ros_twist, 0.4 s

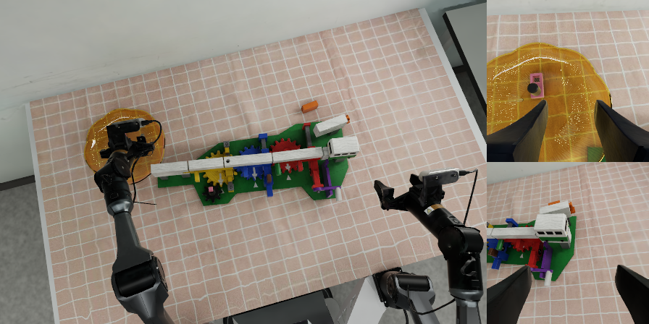R 252 -315 250, 70 5 -71, -8 -99 -14, 89. L 586 304 116, 61 -14 -78, -14 -99 7, 50. Camera 167 97 1180, 25 -7 -97, -27 -96 0

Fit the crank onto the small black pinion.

right_twist: {linear: {x: 0.000, y: 0.001, z: -0.001}, angular: {x: 0.00, y: 0.01, z: 0.01}}
right_gripper: {position: 0.090}
left_twist: {linear: {x: 0.057, y: 0.066, z: -0.127}, angular: {x: 0.06, y: -0.09, z: 0.18}}
left_gripper: {position: 0.050}
